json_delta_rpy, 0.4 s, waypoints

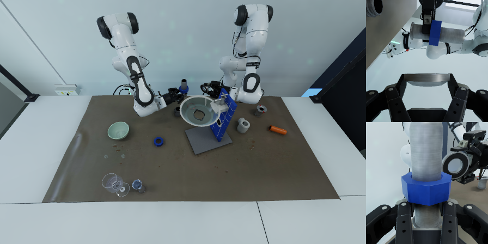R 289 2 194, -50 86 7, 86 51 -3, 37. L 282 140 216, -38 -92 -10, 10 -15 98, 68. Camera 1044 -33 878, -59 3 -81, 2 100 2

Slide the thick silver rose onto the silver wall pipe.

{"right": {"position": {"x": 0.0, "y": -0.8, "z": 0.0}, "rotation": {"roll": -0.2, "pitch": 0.0, "yaw": 0.0}, "grip": 0.00}, "left": {"position": {"x": 7.2, "y": -30.8, "z": 78.0}, "rotation": {"roll": -25.7, "pitch": -26.2, "yaw": 10.3}, "grip": 0.32}}
